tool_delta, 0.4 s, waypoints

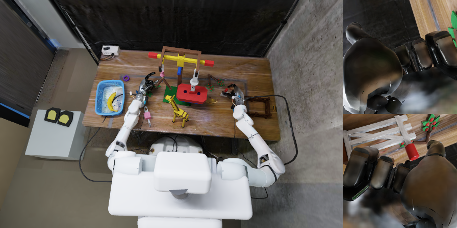R 400 1146 637, -47 71 52, -74 0 -67, 52, tips -32 -130 241, -30 -193 242, -7 -144 142, 13 -145 137, 32 -150 128. L -112 1105 710, 92 -18 36, -25 44 86, 95, tips -45 118 232, -49 229 232, -12 152 144, 5 158 133, 24 163 123. Camera 1254, 0 93 36, 100 0 0

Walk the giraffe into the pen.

R490535467495513487513t498504500i498494500
